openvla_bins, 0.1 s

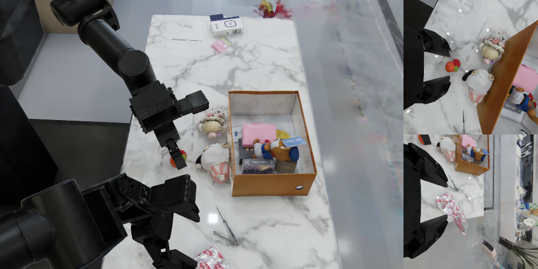R -3 219 740, 62 50 61, -5 80 -60, 82. L -74 59 1044, 16 54 83, 41 73 -55, 61. Camera 911, 0 -60 -80

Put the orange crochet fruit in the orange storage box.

128 128 128 128 128 128 255 128 132 132 128 128 128 174
